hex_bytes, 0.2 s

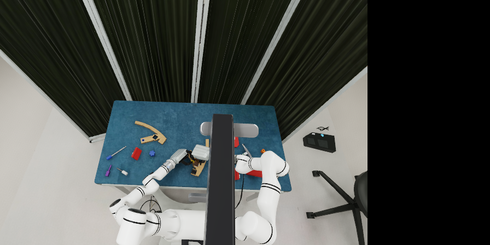R 91 1188 373, -11 96 -26, -90 1 44, 21, tips -10 81 131, -8 126 138, -15 90 84, -33 89 79, -52 94 76. L 64 1213 382, 84 49 -24, 28 -2 96, 11, tips -7 75 133, -5 111 139, 5 84 86, 23 85 82, 42 91 79. Camera 1268, 1 88 48, 100 -1 0

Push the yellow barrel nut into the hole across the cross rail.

80280D7FA8027FE80684580378F81D7FB86881C8008008008008008008008008008027FD806800800800FFF800800800800800800800800800800800800800800800
